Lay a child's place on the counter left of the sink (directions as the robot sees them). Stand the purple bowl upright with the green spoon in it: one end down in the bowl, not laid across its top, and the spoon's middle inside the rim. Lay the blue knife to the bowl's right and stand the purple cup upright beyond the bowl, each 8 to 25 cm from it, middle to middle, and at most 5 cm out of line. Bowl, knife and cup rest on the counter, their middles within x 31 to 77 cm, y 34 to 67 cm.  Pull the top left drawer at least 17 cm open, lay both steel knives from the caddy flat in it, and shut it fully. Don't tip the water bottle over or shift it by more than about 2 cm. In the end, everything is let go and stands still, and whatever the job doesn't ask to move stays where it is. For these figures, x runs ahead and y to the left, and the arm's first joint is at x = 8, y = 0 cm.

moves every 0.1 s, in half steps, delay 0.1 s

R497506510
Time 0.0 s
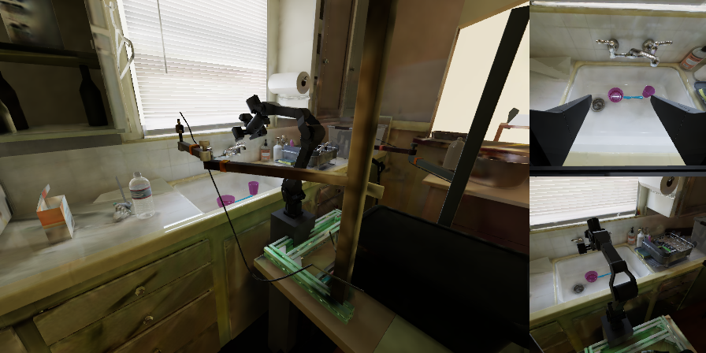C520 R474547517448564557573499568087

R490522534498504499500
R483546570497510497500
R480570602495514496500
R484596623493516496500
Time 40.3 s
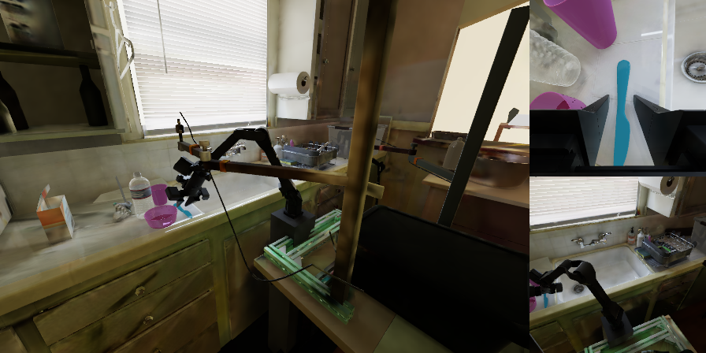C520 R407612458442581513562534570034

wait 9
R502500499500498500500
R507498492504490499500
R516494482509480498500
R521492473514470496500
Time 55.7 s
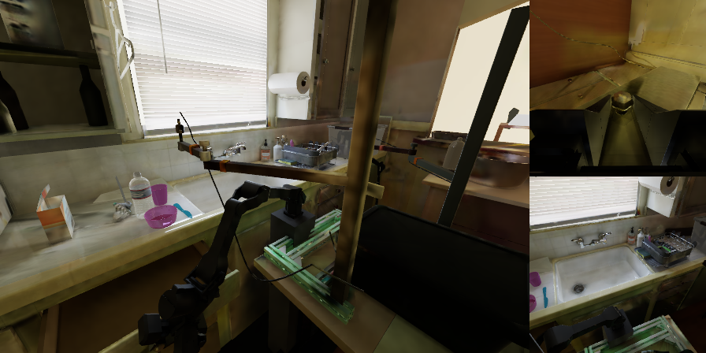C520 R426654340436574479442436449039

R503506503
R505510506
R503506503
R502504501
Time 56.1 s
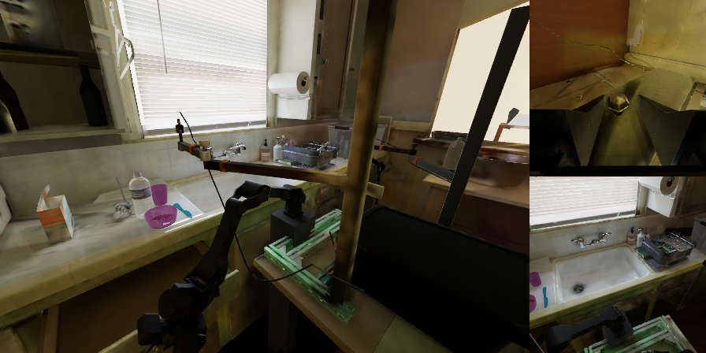C520 R427653339437574479442436450047

hold
hold
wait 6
R503500497494500498500
R509496484479502494500
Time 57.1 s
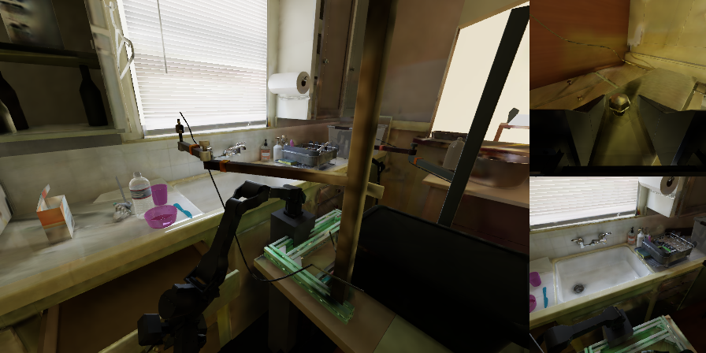C520 R427654339437574479442436450047

R515490471456504487500
R525482459439504480500
R534472456431502473500
R542462458428498468500
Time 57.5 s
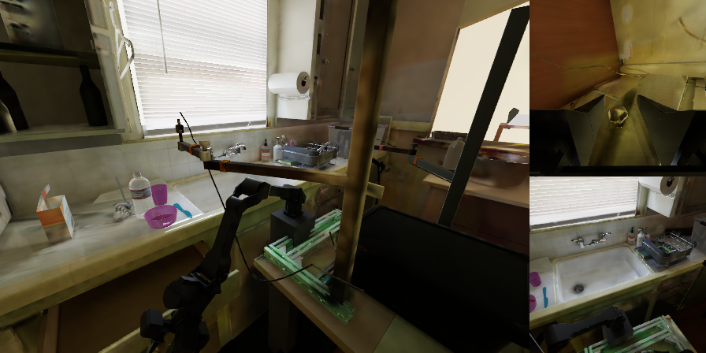C520 R431652333443571458433430473047

R547454462433494467500
R546452472442492470500
R541460481456492474500
R526474491474494484500
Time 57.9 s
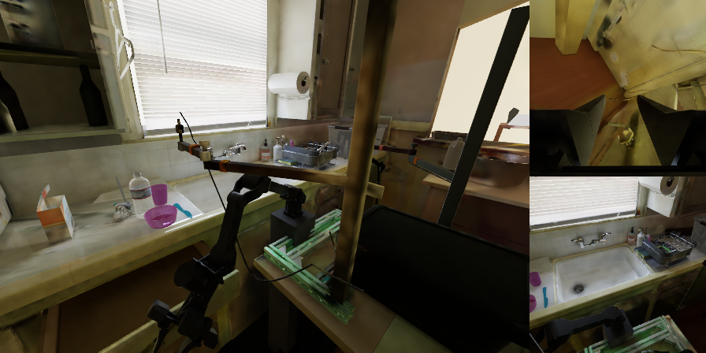C520 R439643325458556428420441501047

R509488497490498493500
hold
hold
hold
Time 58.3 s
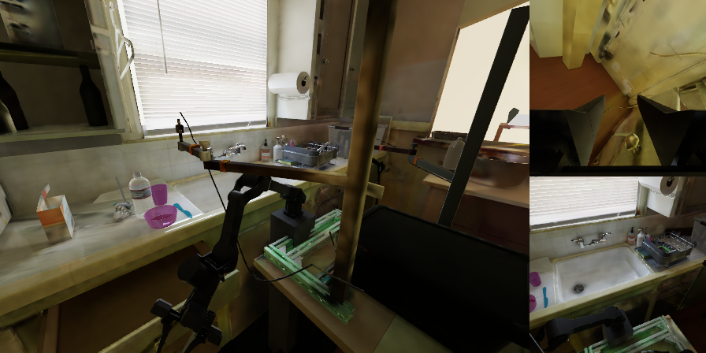C520 R442641324462552423416446505047

hold
R493494508500502500500
R477482529497508497500
R452466561493518494500
R434454595493526489500
R423440625489534488500
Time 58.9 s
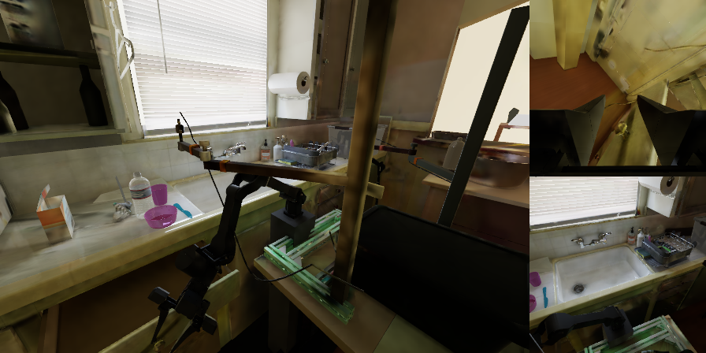C520 R436636333457551426416448513046

R422432654488540486500
R431428680484544485500
R443424702480548484500
R462426716478552483500
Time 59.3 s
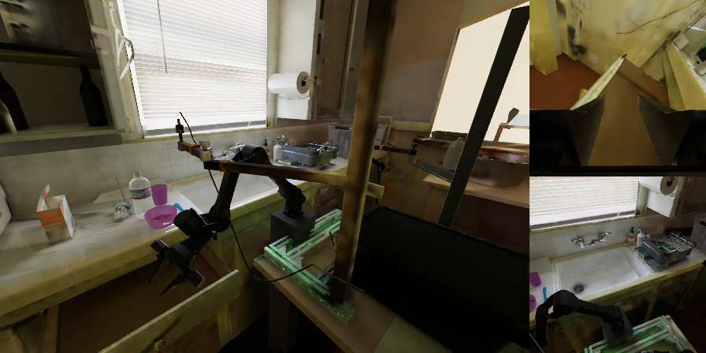C520 R421622364441549435419459542046

R488432722477556485500
R515442720477556487500
R541452711474556488500
R560462698473554492500
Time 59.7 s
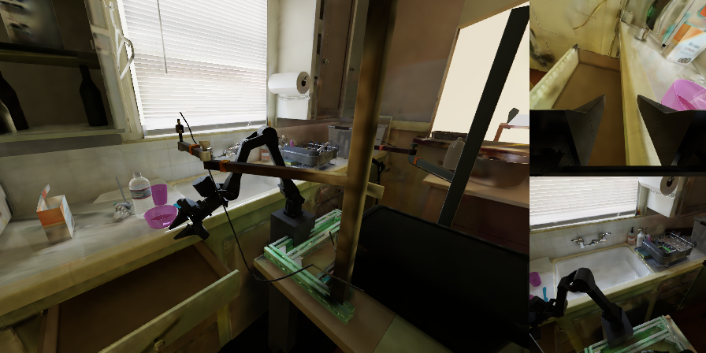C520 R420608408424547455440475576046

R576472677473552494500
R588484652475550494500
R591490628476546497500
R587498601478542497500
